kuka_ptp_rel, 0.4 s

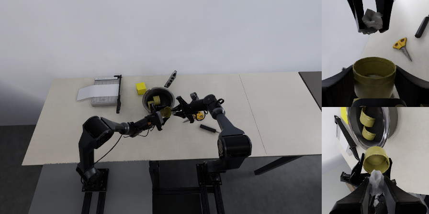R joints 5 84 -51 57 55 10, 292 -133 204, 28 71 -65, -51 -47 -72, 22. L joints -44 113 -45 12 -51 42, 321 -85 152, 55 -80 -24, -67 -25 -70, 61. Camera -191 -31 1031, 53 -3 -85, -5 -100 0

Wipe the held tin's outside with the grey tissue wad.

R: PTP_REL {A1 -1.42, A2 2.46, A3 -1.65, A4 0.27, A5 0.69, A6 -1.70}
R: GRIP(0.0)
L: GRIP(20.8)
